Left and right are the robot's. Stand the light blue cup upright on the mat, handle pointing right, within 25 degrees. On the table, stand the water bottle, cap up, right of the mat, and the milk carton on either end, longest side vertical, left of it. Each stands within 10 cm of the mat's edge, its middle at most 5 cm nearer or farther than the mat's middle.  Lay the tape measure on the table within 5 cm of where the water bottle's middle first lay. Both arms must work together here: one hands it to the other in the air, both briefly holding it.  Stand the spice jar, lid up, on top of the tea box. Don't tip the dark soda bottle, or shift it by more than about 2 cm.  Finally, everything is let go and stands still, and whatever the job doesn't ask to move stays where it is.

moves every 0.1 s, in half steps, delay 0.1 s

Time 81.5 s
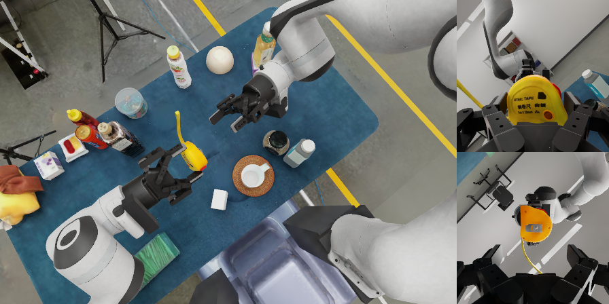C577 R493650298431485429559432457085e580561292 L479648278582504558539569439073e409583145

L495480521509494494490
L495480521509494494490
L497482518509496494490
L498486513505498496490
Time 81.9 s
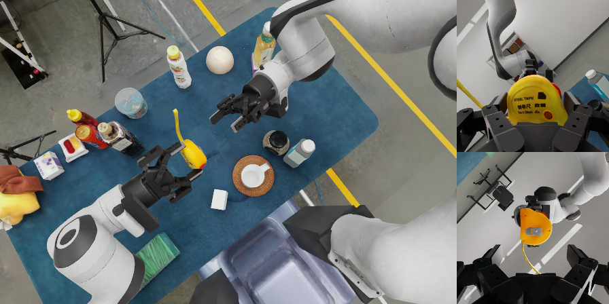C577 R493650298431485429559432457085e580561292 L478647280581502559541570442073e409584145

L500492507
L500496503
hold
hold
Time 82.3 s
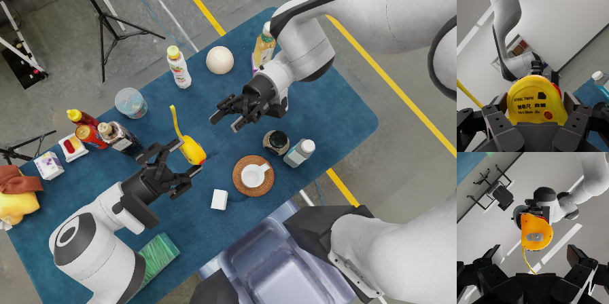C577 R493650298431485429559432457085e580561292 L478646281580499560543570444073e408587145

hold
L500502497
L500502497
L500502497
L500502497
L500504497
L500504497
L500504497
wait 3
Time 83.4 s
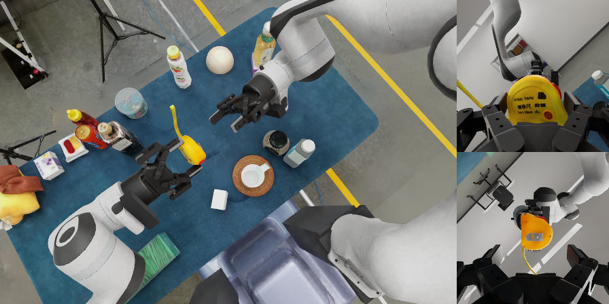C577 R493650298431485429559432457085e580561292 L478646281580500560542571443073e408586145

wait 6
R493496492
R486492485
R471486469501502498500
R457482454
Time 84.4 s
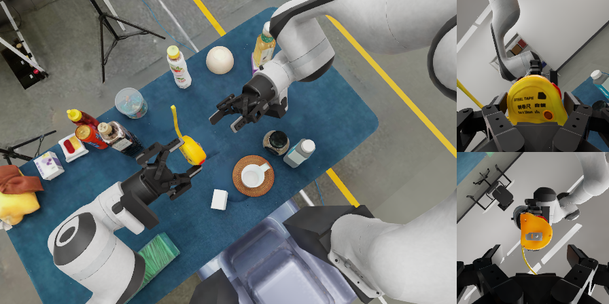C577 R493650298431485429559432457085e580561292 L478646281580500560542571443073e408586146

R445482440501506498500
R444486434504506495500
R450488436506506495500
R467492451509506494500
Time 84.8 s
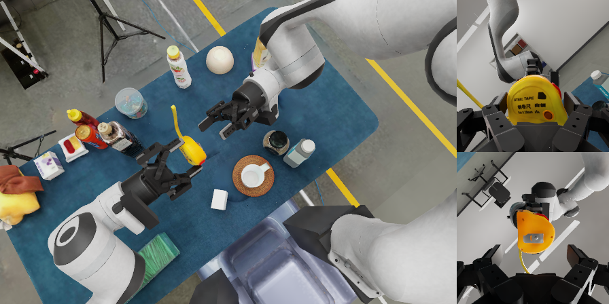C577 R486647292431482430560431459085e578560291 L478646281580500560542570443073e408586146

R472494460509506494500
R478496466509506494500
R479498467508506496500
R479500467508506496500
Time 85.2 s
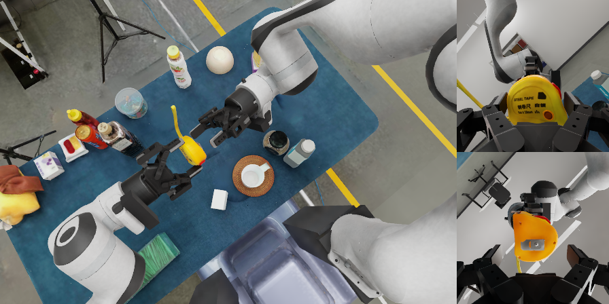C577 R482646287431482430559431459085e576558289 L478646281580500560542570443073e408586146

R481502469510506497500
R484502474510506497500
R486502475510506497500
R486500475510506497500
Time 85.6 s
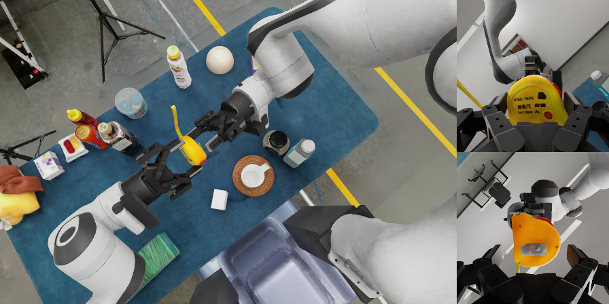C577 R479646285431482430559430459085e575557288 L478646281580500559542570443073e408586146

R486500472510506497500
R487502473510504497500
R492504477510504497500
R494504481510504497500
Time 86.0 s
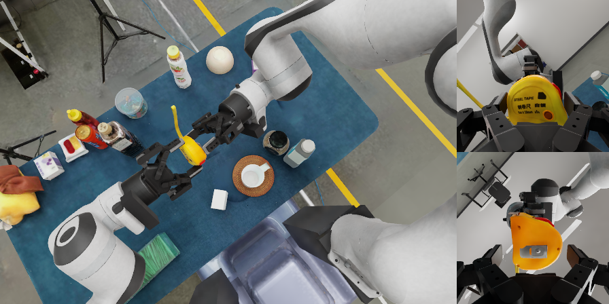C577 R478645284431482430559430459085e574557288 L478646281580500559542570443073e408586146

R496504485510506497500
R496504485510506497500
R498502486510504497500
R499500487507502498500
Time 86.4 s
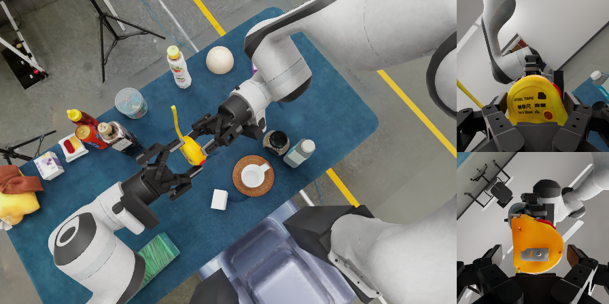C577 R477646283429484431558431457085e574556287 L478646281580500559542570443073e408586146

R500498493
hold
hold
R499502504
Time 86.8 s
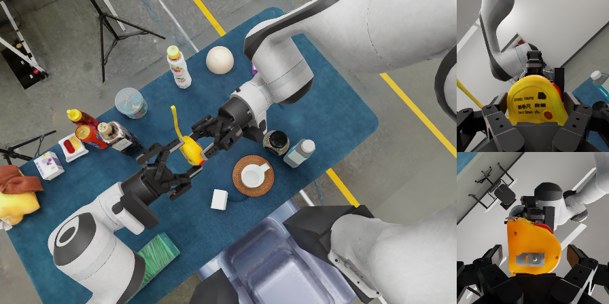C577 R477645281429486431557431455085e574554285 L478646281580500559542570443073e408586146

R499504504
R499504504
R499502504
R499502504
R499502504
R499502504
R499502504
R499502504
R499502504
R498500503
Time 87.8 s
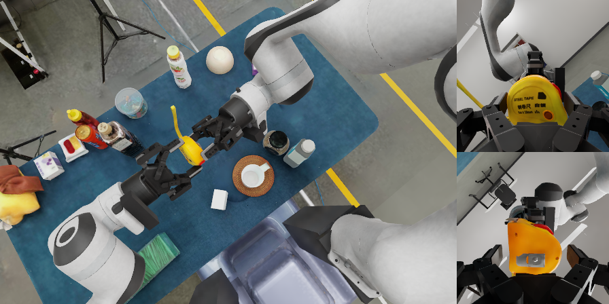C577 R477646281429486431557431455085e574554285 L478646281580500559542570443073e408586145

R498498503
hold
hold
hold
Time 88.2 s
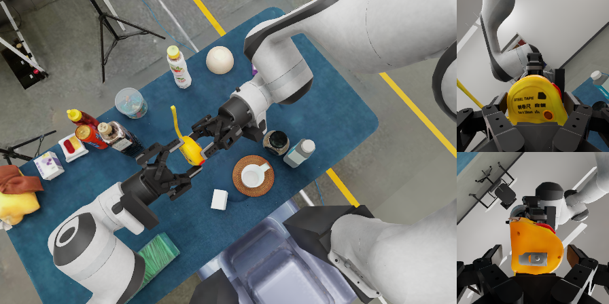C577 R477646282429486431557431455085e574554285 L478646281580500559542570443073e408586145

hold
R501498498500500500460
R501498498500500500460
R501498498500500500460
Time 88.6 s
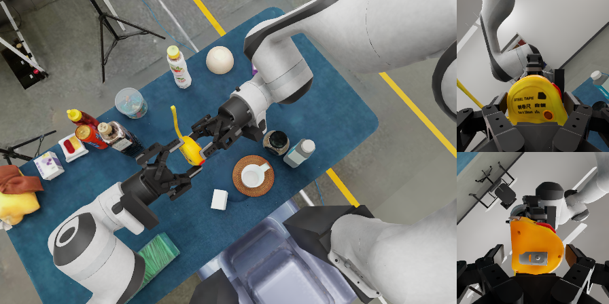C577 R477646282429486431557431455077e574554285 L478646281580500560542570443073e408586145

R501498498500500500460
R501500498500500500460 L506498499
R501500498500500500460 L506498499
R501500498500500500460 L506498499
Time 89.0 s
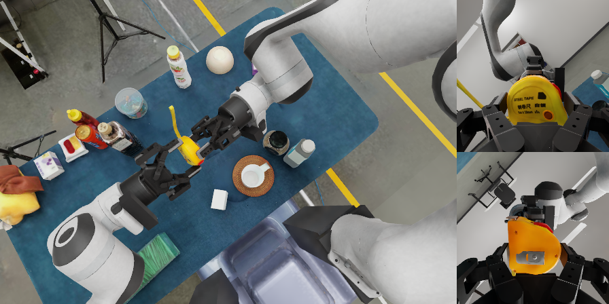C577 R477646282429486431557431455064e574554285 L477646281580500560543570443073e408586145

L506498499
L506498499
L506498499
L506498499
L506498499
L506498499
L506498499
L506498499
L506498499
L506498499
L506498499
L504498501
L504498501501500498514
L504498501501500498513
L504498501501500498513
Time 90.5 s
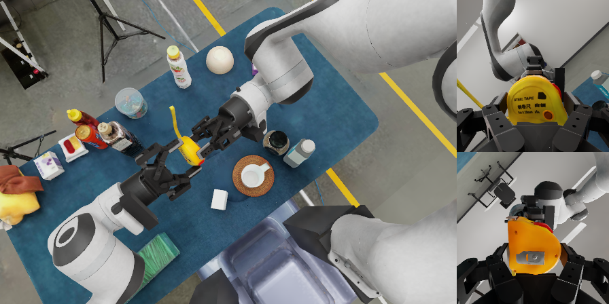C577 R477646282429485431557431455064e574554285 L478646281580500559542570443075e408586145

L498502503500498500507
L484508505
L478510506499494502500
L478510506499494502500
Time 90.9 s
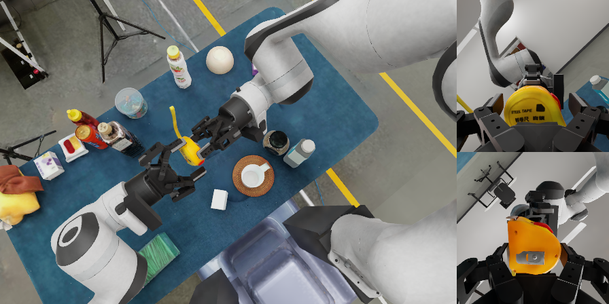C577 R477646282429485431557431455064e574554285 L481644280582499558542571443085e408586146

L481510506
L488510503
L493508502
L499504502
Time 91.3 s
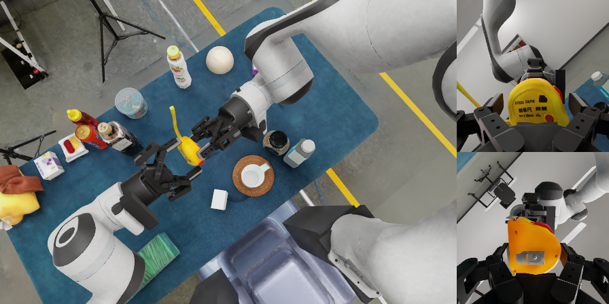C577 R477646282429485431557431455064e574554285 L478645281580500559542570443085e408586145

hold
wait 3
L491500491
L480500483
R512502511 L458500467
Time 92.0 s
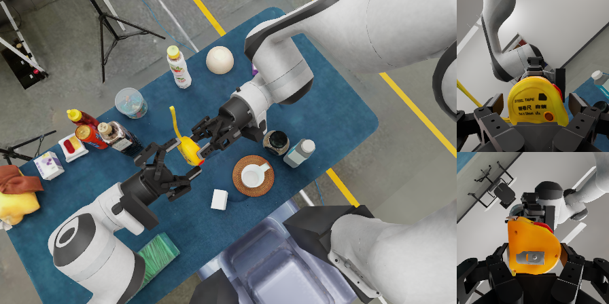C577 R477646282429485431557431455064e574554285 L478646281580500560543571444085e408586144

R524504525 L439500451
R542512541505500496490 L427498434
R558518557509498491490 L422500423499506502500
R561518559510498490490 L430502427496508502500
